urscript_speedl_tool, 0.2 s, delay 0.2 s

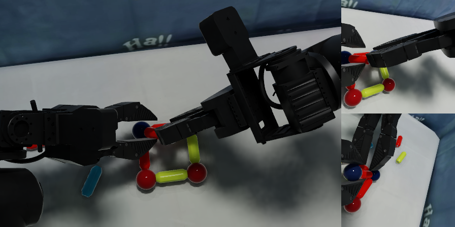R 0 685 279, -61 79 9, 66 43 62, 33. L -39 691 282, 64 70 33, -1 44 -90, 29. Camera 761, 0 91 41, 100 0 0

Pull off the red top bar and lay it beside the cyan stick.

speedl(in_tool([0.000, 0.000, 0.000, 0.00, 0.00, 0.00]), a=5) # right
rq_move(255) # right
speedl(in_tool([0.003, 0.001, 0.032, 0.01, 0.02, -0.01]), a=5) # left
rq_move(184) # left
